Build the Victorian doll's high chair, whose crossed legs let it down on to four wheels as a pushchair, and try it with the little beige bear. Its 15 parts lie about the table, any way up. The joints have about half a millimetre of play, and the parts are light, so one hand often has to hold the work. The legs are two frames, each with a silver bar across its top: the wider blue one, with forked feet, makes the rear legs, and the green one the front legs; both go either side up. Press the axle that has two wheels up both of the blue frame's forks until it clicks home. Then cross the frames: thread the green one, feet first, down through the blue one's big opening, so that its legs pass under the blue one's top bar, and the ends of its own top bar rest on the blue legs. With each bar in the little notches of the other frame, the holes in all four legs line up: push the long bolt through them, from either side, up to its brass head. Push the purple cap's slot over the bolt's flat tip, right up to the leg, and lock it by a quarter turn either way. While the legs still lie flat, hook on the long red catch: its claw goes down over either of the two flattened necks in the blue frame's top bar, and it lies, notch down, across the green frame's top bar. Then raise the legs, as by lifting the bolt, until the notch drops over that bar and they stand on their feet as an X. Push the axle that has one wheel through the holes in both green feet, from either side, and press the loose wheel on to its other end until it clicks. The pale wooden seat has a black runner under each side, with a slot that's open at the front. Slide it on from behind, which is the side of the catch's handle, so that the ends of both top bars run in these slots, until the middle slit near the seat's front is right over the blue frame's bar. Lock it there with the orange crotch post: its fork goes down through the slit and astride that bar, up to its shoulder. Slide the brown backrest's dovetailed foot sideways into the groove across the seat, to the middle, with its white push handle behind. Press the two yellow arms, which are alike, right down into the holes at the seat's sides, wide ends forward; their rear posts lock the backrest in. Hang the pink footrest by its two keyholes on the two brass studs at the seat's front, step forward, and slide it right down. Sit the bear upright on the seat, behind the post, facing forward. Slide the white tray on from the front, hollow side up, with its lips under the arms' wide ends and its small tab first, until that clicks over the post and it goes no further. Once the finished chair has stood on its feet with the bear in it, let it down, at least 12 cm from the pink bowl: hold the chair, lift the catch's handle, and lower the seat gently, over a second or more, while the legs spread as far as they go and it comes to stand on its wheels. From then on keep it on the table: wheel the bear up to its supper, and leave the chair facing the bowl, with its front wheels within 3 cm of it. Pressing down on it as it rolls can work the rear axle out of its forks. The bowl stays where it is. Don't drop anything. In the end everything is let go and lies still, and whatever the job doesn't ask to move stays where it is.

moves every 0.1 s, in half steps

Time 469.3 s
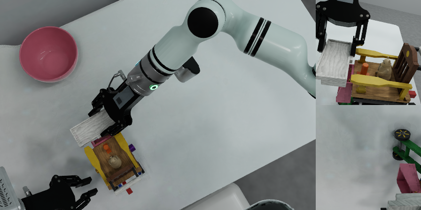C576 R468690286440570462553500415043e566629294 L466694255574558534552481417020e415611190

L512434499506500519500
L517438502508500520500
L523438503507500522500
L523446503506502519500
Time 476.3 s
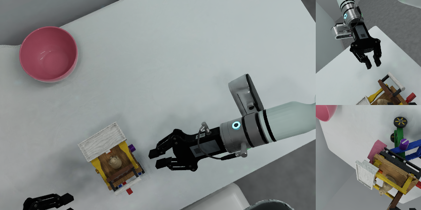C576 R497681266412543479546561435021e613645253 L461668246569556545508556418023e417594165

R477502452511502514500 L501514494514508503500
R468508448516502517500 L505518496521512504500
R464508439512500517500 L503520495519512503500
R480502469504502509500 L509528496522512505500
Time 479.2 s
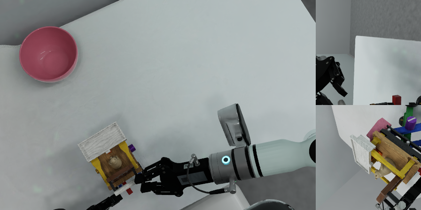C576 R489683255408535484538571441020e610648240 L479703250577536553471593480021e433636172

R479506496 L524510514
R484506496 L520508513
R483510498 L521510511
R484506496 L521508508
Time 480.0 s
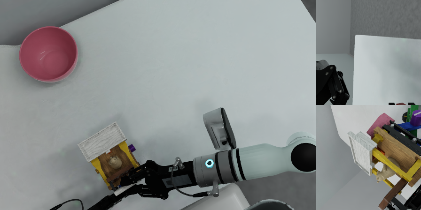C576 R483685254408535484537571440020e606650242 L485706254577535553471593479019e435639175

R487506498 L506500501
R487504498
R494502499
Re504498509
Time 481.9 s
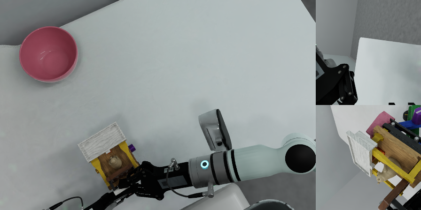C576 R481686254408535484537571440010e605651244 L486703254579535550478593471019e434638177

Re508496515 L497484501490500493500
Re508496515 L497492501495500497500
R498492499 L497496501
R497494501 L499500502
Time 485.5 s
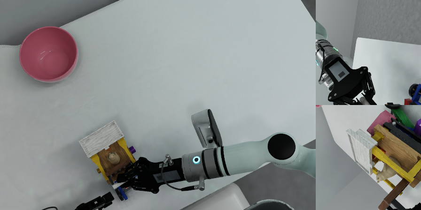C576 R479699257407534484536571440010e602652251 L474705248580535550478593471023e432637182

R504508500501500498514
R504508500501500498505
R504506502
hold
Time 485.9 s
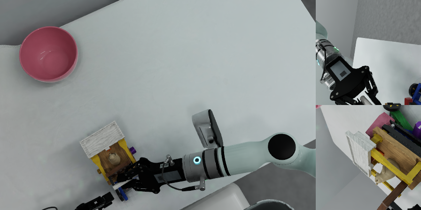C576 R479700257408535484537571440015e602652251 L474705248580535550478593471023e432637182

hold
hold
hold
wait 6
R496500507
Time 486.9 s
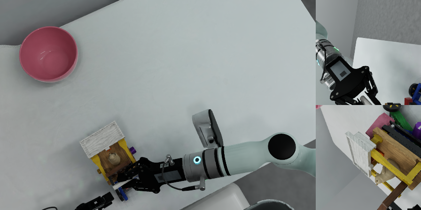C576 R479700257408535484537571440015e602652252 L474705248580535550478593471023e432637182

R492500512
R487500520
R485498521
R477498536
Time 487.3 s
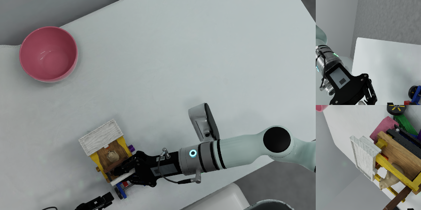C576 R477700261408535484537571441014e599652255 L474705248580535550478593471023e432637182

R470498545e469500547
R464498553e465498552
R464500553
R466500554
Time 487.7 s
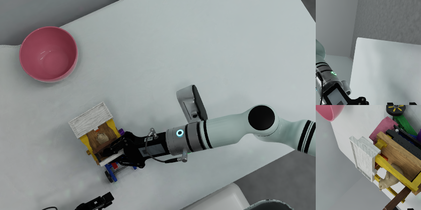C576 R470700272408535484537571440014e592652264 L474705248580535550478593471023e432637182

R465496552
R465496552
R464496553
R463498551
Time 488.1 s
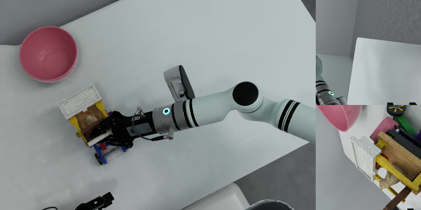C576 R464700283408535484537571441014e583650271 L474705248580535550478593471023e432637182

R466498545
R477498528
R482498522e477486524
R485498521e477486524
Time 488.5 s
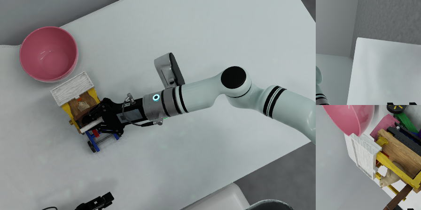C576 R459700289408535484537571440014e576648275 L474705248580535550478593471023e432637182

R488500519
R490500515
R489498512
R490498511
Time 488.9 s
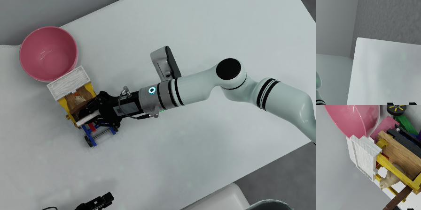C576 R457700292408535484537571441014e572647278 L474705248580535550478593471023e432637182

R490498511
R491498509
R494498508
R495498506
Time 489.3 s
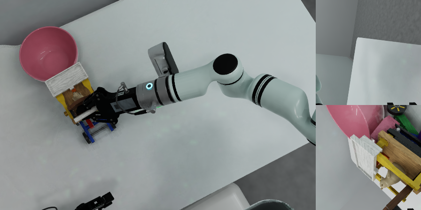C576 R456700294408535484537571441014e570646279 L474705248580535550478593471023e432637182

R494500508
R495498504e494490512
R497498501e500494509
hold
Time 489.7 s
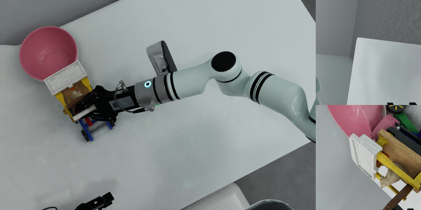C576 R455700295408535484537571440014e569644280 L474705248580535550478593471023e432637182

hold
hold
hold
R504500497
R506498496
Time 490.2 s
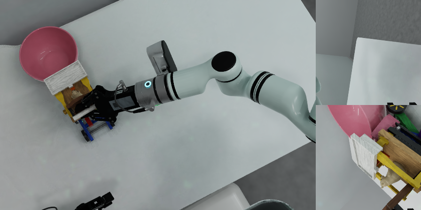C576 R455700295408535484537571440014e569644280 L474705248580535550478593471023e432637182

R512496499498500499505
R515496501499500497505
R522494505501500498507
R528490503
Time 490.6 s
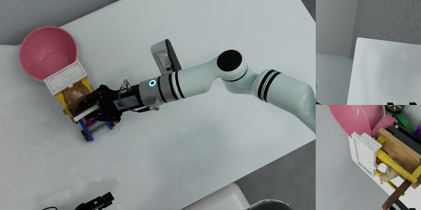C576 R459698295408535484538571440021e574644281 L474705248580535550478593471023e432637182

R538488506500502500505
R544486507
R530494506
R526496506
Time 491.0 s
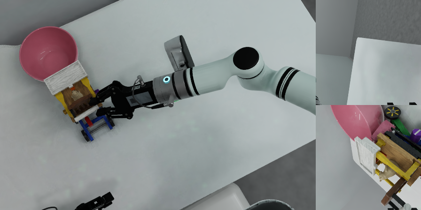C576 R465696296408535485537571440024e581644281 L474705248580535550478593471023e432637182

R528492503
R530494506
R525494504
R516496499
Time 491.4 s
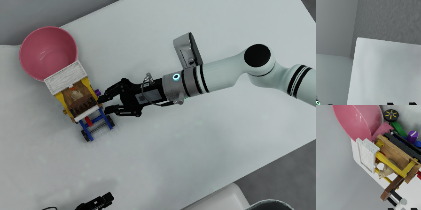C576 R470694297408535485537571440024e586643282 L474705248580535550478593471023e432637182

R513498500
R515498501
R517496502
R515496501
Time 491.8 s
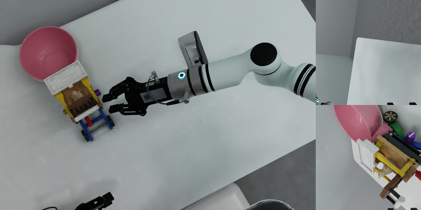C576 R472693298408535485537571440024e589643282 L474705248580535550478593471023e432637182

R513498500
R509500500
R504500500
hold
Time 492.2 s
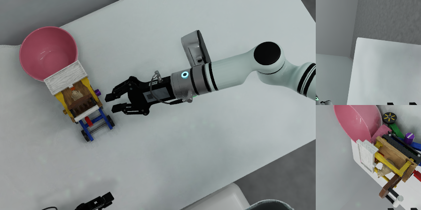C576 R473693298408535484537571440024e590643282 L474705248580535550478593471023e432637182

hold
hold
hold
hold
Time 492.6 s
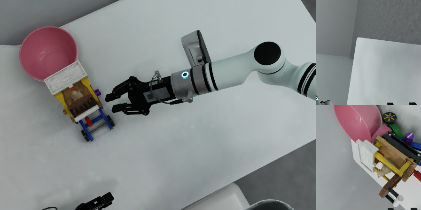C576 R474693298408535484537571440024e590643282 L474705248580535550478593471023e432637182

hold
hold
hold
hold
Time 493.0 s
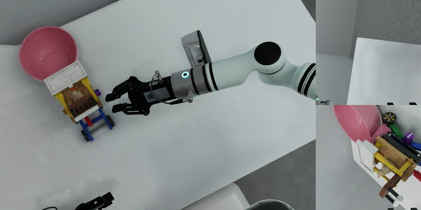C576 R474693298408535484537571440024e590643282 L474705248580535550478593471023e432637182

hold
hold
hold
